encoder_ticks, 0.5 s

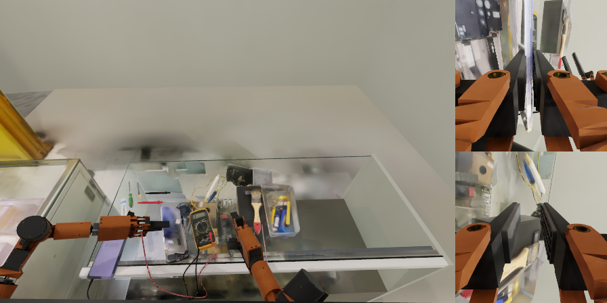R joints 105 -86 -139 -107 -22 62 -52, 407 -24 157, 84 25 -47, 45 15 88, 20. L joints -79 -73 94 -113 -75 70 -21, 390 213 140, 27 -87 -42, 12 -40 91, 5. Torso joints 17. Base. Camera 59 1 830, 70 0 -71, 1 -100 0
3242,1065,463,836,1796,2758,1457,20,1151,1213,3117,760,1199,2848,1804,5,17,0,0,2048

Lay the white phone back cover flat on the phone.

3242,1065,463,836,1796,2758,1457,22,1173,1199,3120,763,1209,2833,1826,3,17,0,0,2048
